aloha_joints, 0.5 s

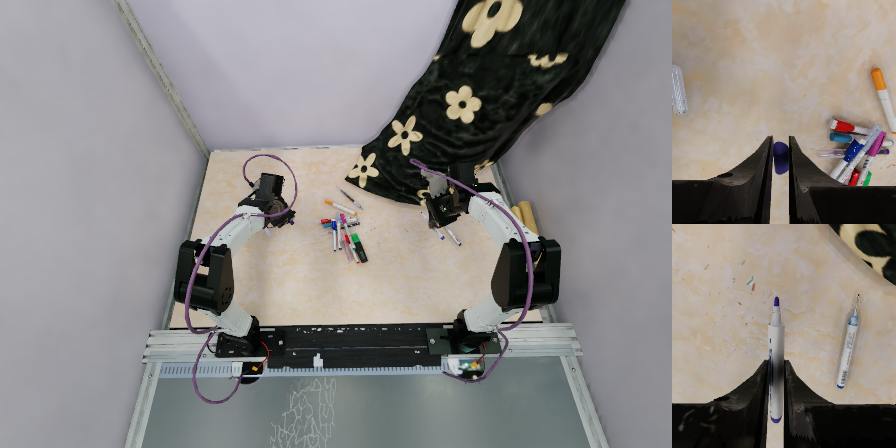R joints 3 90 67 -43 -15 -20, 337 -252 99, 36 30 -88, 47 -88 -10, 12. L joints -14 94 62 -25 -6 -45, 381 208 80, 56 -3 -83, 45 -83 33, 13. Camera -159 27 963, 50 2 -87, -1 -100 -3
[-0.247, 1.632, 1.087, -0.432, -0.110, -0.778, 0.13, 0.053, 1.574, 1.173, -0.745, -0.270, -0.355, 0.13]

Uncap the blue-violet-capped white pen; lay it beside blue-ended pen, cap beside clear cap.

[-0.240, 1.774, 1.066, -0.422, -0.344, -0.592, 0.00, -0.038, 1.705, 1.007, -0.445, -0.204, -0.434, 0.00]
